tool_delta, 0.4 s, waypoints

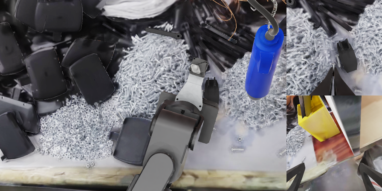R 252 1074 128, 2 63 77, 85 39 -35, 99. L -23 1125 298, 17 86 48, 94 0 -34, 2. Camera 1139, -10 96 27, 99 10 0

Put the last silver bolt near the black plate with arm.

R499502501 L528495484501504501498
